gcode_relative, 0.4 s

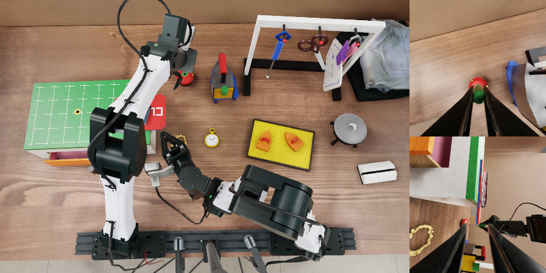R 286 143 114, 84 52 -12, 10 6 99, 35. L 543 92 120, 53 -15 -84, -28 -96 0, 16. Camera 25 35 903, 32 0 -95, -2 -100 0

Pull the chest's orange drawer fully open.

T1 G91 G1 X0.0 Y0.0 Z0.0 A0.0 B0.0 C0.0 S34.7
T2 G91 G1 X1.3 Y-0.3 Z-10.0 A0.4 B0.8 C0.0 S0.0
